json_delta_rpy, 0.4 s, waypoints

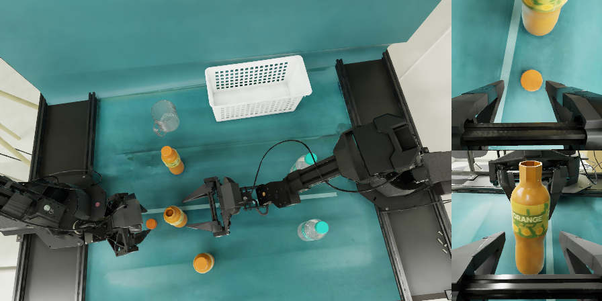R -54 122 92, -9 99 -10, 100 9 0, 55. L -57 249 44, 11 -51 -85, -98 -18 -2, 45. Camera -164 21 844, 34 -2 -94, -11 -99 -2

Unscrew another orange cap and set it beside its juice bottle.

{"right": {"position": {"x": -9.7, "y": -52.1, "z": 12.5}, "rotation": {"roll": -0.3, "pitch": 0.2, "yaw": 3.6}, "grip": 0.99}, "left": {"position": {"x": -41.1, "y": -12.7, "z": 68.6}, "rotation": {"roll": 1.2, "pitch": 2.0, "yaw": -10.5}, "grip": 1.00}}
